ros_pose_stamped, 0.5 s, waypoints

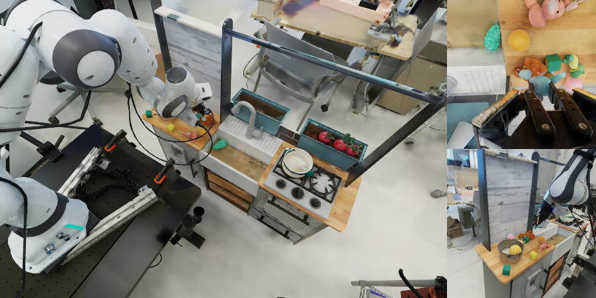R 660 -35 115, 35 4 -94, -4 100 3, 25. Camera 134 -515 926, 44 29 -85, 56 -83 0
pose: {position: {x: 0.6596, y: -0.0355, z: 0.1148}, orientation: {x: -0.015, y: 0.984, z: 0.019, w: 0.178}}
gripper: {position: 0.0254}

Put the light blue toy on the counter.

pose: {position: {x: 0.7461, y: 0.1524, z: 0.1013}, orientation: {x: -0.007, y: 0.985, z: 0.013, w: 0.172}}
gripper: {position: 0.0001}
